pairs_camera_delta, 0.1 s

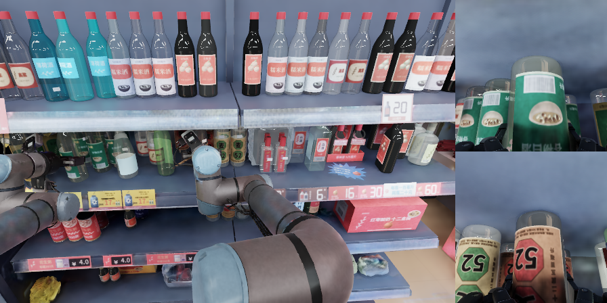R -107 4 967, -17 -7 98, -98 9 -17, 61. L -572 26 922, 7 -8 99, -100 -5 7, 68. Camera 538, 0 -89 -46

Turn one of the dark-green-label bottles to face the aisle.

R: position x=+1 y=-2 z=-4 rotation rx=+1.0 ry=+19.0 rz=+10.0 grip=-41 | L: position x=-4 y=-2 z=-1 rotation rx=+1.0 ry=-16.8 rz=-8.8 grip=-40
